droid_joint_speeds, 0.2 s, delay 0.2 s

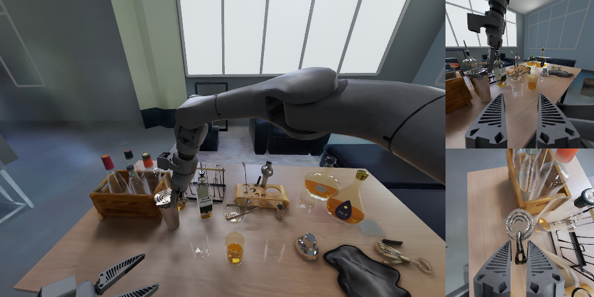R joints 28 10 -110 -59 96 -58 13, 361 206 185, 9 28 -96, 95 -31 0, 43. L joints 143 35 -31 -116 -32 -22 -49, 112 240 169, 62 -71 -34, -75 -66 0, 91. Base. Camera -117 23 696, 87 -1 -50, -2 -100 -1

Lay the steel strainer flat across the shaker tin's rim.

[0.13, -0.15, 0.08, -0.23, 0.10, -0.09, -0.06, 0.63, 0.00, 0.00, 0.00, 0.00, 0.00, 0.00, 0.00, 0.23, 0.000, 0.000, 0.00]
